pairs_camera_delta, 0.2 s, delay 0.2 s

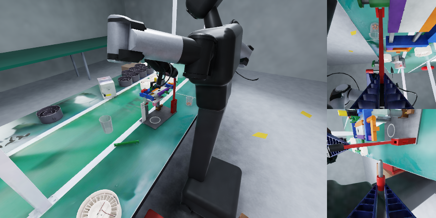R 207 -229 1027, -53 80 -29, 30 50 81, 15. L 70 -203 939, 44 28 86, -78 -36 51, 9. Camera 644, 0 -83 -56

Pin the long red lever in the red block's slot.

R: position x=+0 y=+0 z=+0 rotation rx=+0.0 ry=+0.1 rz=+0.0 grip=-15 | L: position x=+1 y=+9 z=+6 rotation rx=-0.1 ry=+0.1 rz=-0.2 grip=-9
